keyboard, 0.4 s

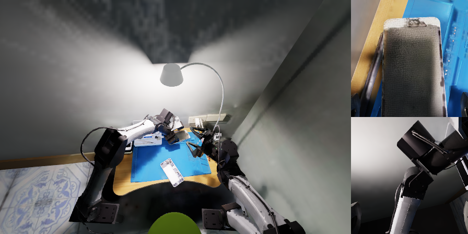R 91 590 353, -75 6 66, -11 97 -21, 98. L 19 801 492, 52 83 20, 39 -2 -92, 93. Camera 844, 2 78 62, 100 -3 0

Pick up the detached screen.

L> d2 f4 w1
